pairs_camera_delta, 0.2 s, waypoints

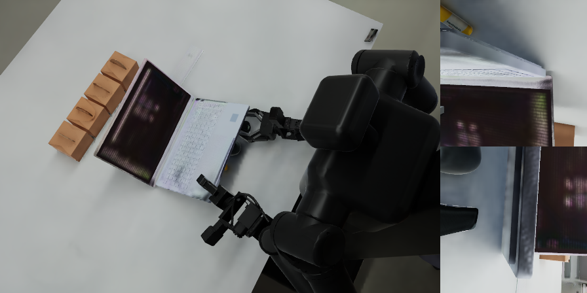R 84 -79 1387, -91 -11 41, 24 -93 29, 79. L -42 115 1214, -56 -43 70, -55 -45 -71, 63. Camera 1325, 0 -30 -95

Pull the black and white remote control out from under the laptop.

R: position x=-7 y=+0 z=+2 rotation rx=+0.3 ry=-0.1 rz=-0.5 grip=-1 | L: position x=+0 y=+0 z=+0 grip=-1
